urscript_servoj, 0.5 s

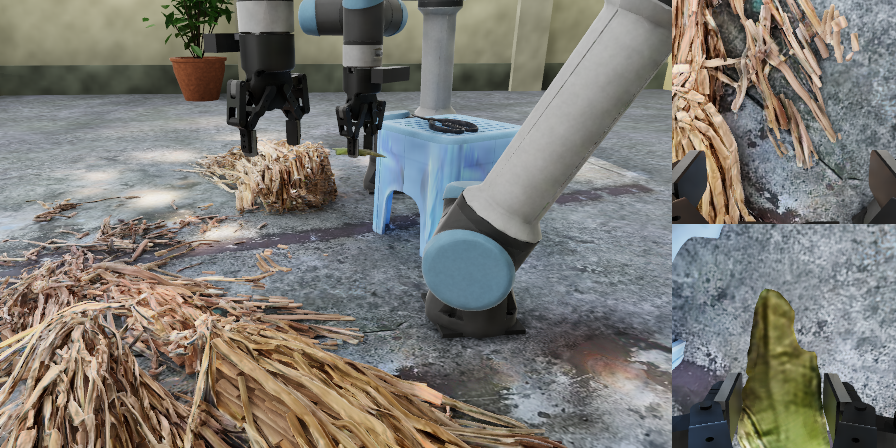R joints -122 -86 101 -106 -90 -78, 155 118 239, 0 0 -100, 70 72 0, 43. L joints -205 -117 117 -89 -91 17, 323 381 299, -1 0 -100, -66 -75 1, 85. Camera 297 1131 455, -8 -93 -35, -100 9 0
servoj([-2.1280, -1.5000, 1.7702, -1.8453, -1.5704, -1.3587]) # right
rq_move(126) # right
servoj([-3.5716, -2.0475, 2.0456, -1.5596, -1.5798, 0.2901]) # left
rq_move(0) # left

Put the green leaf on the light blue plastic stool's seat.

servoj([-2.0376, -1.6561, 1.7288, -1.6433, -1.5703, -1.3287]) # right
rq_move(166) # right
